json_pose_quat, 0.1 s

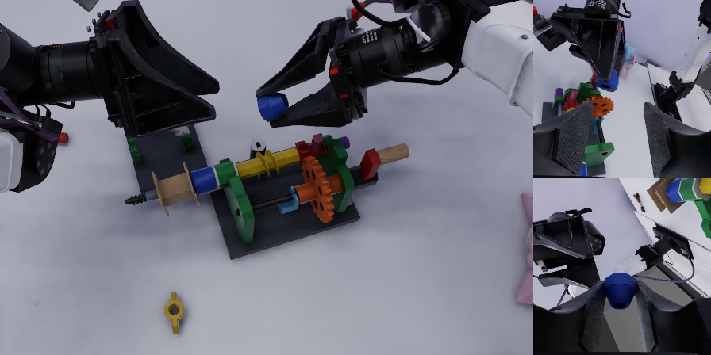R 348 -27 230, -3 88 -47, -49 -43 -76, 30. L 338 49 259, 5 -99 12, -89 1 46, 52. Camera 3 12 706, 47 -5 -88, -1 -100 5
{"right": {"position": [0.348, -0.027, 0.230], "rotation": [0.494, -0.832, 0.209, 0.145], "gripper": 0.030}, "left": {"position": [0.338, 0.049, 0.259], "rotation": [0.632, 0.575, -0.327, 0.404], "gripper": 0.052}}

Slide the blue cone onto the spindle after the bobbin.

{"right": {"position": [0.346, -0.008, 0.254], "rotation": [0.528, -0.817, 0.167, 0.160], "gripper": 0.000}, "left": {"position": [0.337, 0.050, 0.257], "rotation": [0.634, 0.576, -0.327, 0.399]}}
